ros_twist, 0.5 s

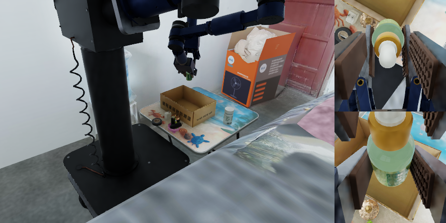R 402 -24 306, 64 37 -67, 50 -87 0, 32. L 408 -20 352, 0 -1 -100, 50 -87 1, 36. Camera -423 -823 786, 55 65 -53, 76 -65 0

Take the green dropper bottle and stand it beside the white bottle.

right_twist: {linear: {x: -0.002, y: -0.020, z: 0.057}, angular: {x: 0.00, y: 0.00, z: 0.00}}
right_gripper: {position: 0.023}
left_twist: {linear: {x: 0.059, y: 0.034, z: 0.088}, angular: {x: 0.00, y: 0.00, z: -0.02}}
left_gripper: {position: 0.075}
